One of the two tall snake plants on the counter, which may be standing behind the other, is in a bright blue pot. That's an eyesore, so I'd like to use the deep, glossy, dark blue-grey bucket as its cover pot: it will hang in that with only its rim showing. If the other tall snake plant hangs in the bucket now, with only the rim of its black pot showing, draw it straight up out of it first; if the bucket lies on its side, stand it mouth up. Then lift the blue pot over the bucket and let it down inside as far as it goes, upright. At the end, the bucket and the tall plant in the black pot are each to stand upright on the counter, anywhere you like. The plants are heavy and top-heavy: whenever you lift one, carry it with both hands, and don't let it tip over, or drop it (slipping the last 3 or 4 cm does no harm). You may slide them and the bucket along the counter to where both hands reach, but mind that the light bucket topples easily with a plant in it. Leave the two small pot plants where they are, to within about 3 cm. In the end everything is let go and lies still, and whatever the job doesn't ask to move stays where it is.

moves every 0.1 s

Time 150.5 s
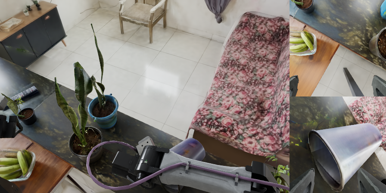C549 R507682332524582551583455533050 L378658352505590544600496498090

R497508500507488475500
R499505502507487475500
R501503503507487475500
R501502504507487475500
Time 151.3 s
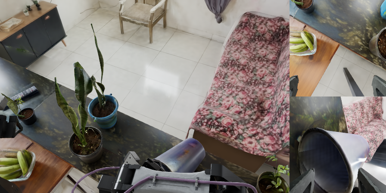C549 R504690332539566564552427544050 L378658352505590544600496498090

R504498504506487475500
R504498504506487475500
R505498504506488475500
R507499504505488474500
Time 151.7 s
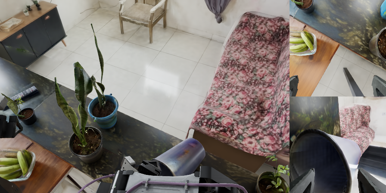C549 R504692333542557571535418545050 L378658352505590544600496498090

R508500504505488474500
R509500503505488473500
R508500503505489475500
R507500503504490476500
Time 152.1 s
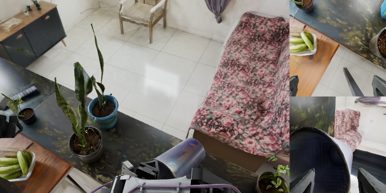C549 R504693335544548576518413545050 L378658352505590544600496498090

R507498502503492481500
R506495501503494485500
R506495500502496488500
R505495500502497489500
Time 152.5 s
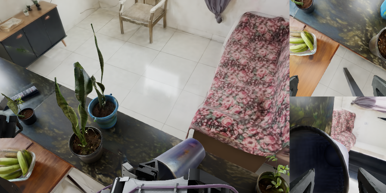C549 R505693335544545578511411545050 L378658352505590544600496498090

R505496499502497489500
R505496499502497489500
R505496499501498491500
R504496500501499494500
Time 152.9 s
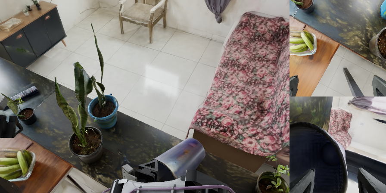C549 R506693335545541579504410544050 L378658352505590544600496498090

R503496501500499497500
R501498500
hold
hold
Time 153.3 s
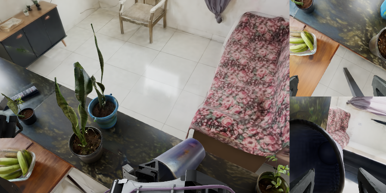C549 R506692335546539580501410544050 L378658352505590544600496498090

R504501504
R507502509
R510503512
R509501514501501504500
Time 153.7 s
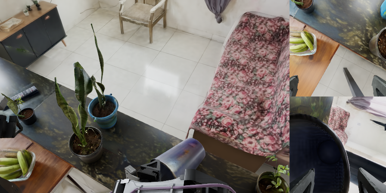C549 R509695336547538579496411545050 L378658352505590544600496498090

R506497512502501506500
R504496510502500507500
R503496509502500507500
R504496509501500507500
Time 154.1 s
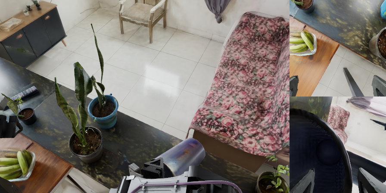C549 R512695339548538579495411545050 L378658352505590544600496498090

R501495508502501507500
R502496507502500507500
R502497508502500507500
R503496508501501507500
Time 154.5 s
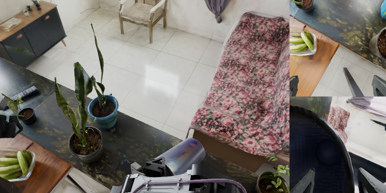C549 R513696340547538579495411545050 L378658352505590544600496498090

R500494507502501507500
R498494505502501507500
R498494503502500506500
R498494503502500506500
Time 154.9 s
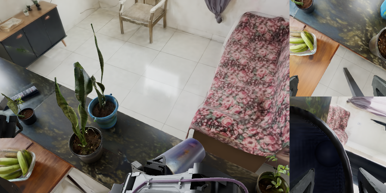C549 R514696341547538579496411545050 L378658352505590544600496498090

R498494503502500506500
R498495503501501506500
R499497502501501504500
hold
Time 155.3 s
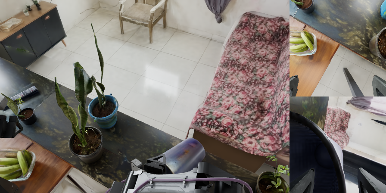C549 R513695341546539580501410544050 L378658352505590544600496498090

hold
R500501500500500500460
R500501500500500500460
R501500500500500500469
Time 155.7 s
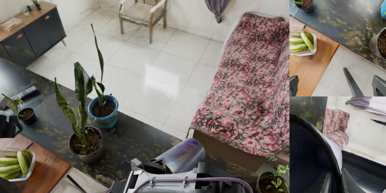C549 R513694342545538581500409543010 L378658352505590544600496498090

R501502499499500500488
R500505498498501502491
R500505498498501502491
R500505498498501502491
R500505498498501502491
R500504498498501502491
R499504498498501502491
R499504498498501502491
R499504498498501502491
R499504498498501502491
R499503498
R499503498
R500503499
R500503499
R500503499
R499503498
R499503498
R499503499
R500503499
R500503499
R499503499
R499503499
R499503499
R499503499
R499498499
R499493499
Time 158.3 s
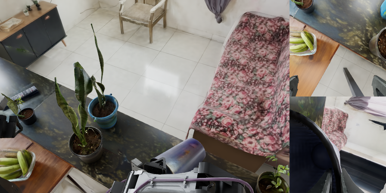C549 R513693342545538581499410543009 L378658352505590544600496498090

R499485499
R499478500
R500468502500500502491
R501459504500499501491
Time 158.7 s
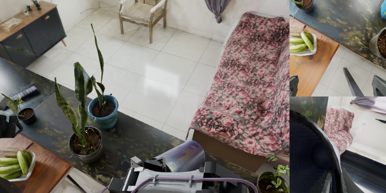C549 R513690341545545577506413548009 L378658352505590544600496498090

R502449506501499501491
R503442509502497499491
R506441510503496496491
R511441513505495492491
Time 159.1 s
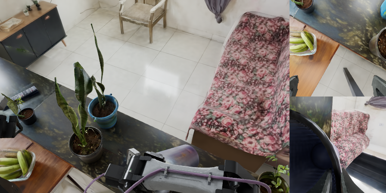C549 R509682339538561569524421557009 L378658352505590544600496498090

R515445514507494488491
R519449515510493484491
R521455515513493481491
R521459515514494480491
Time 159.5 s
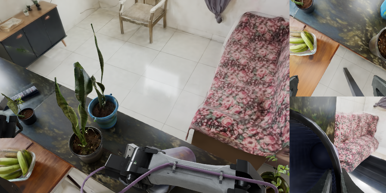C549 R508678339534568565527427562009 L378658352505590544600496498090

R520461516516494480491
R520461517516494481491
R519461517517494481491
R519461517517495481491
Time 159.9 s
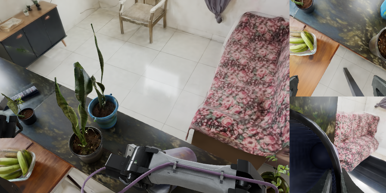C549 R509678338535568564525427564009 L378658352505590544600496498090

R518462517518495482491
R516464518518496484491
R514468517518497486491
R511472517518497489491
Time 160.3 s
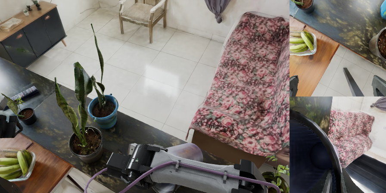C549 R512674339538564566517424563009 L378658352505590544600496498090

R507477515517498492491
R504480514515498494491
R503484512513499495491
R502487510511499495491
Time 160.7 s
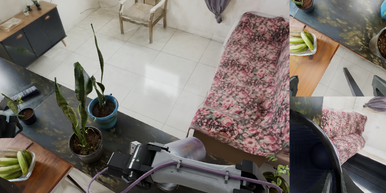C549 R513671341539559571514420559009 L378658352505590544600496498090

R501490509510499496491
R500492507508499497491
R500495505506500498491
R500498503504500499491
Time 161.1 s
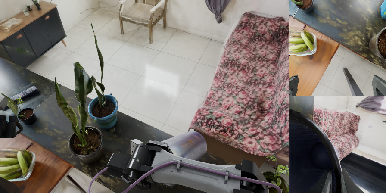C549 R514668343540553575511416553009 L378658352505590544600496498090

hold
R499502500
R499503500
R499503500
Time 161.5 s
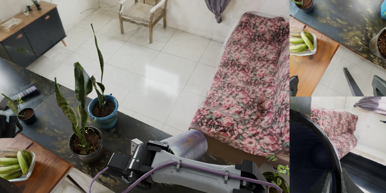C549 R514668343541551575510415552009 L378658352505590544600496498090

R499503500
R498502500
R498502500
R498502500
R499501501498500502491
R500500502496500503491
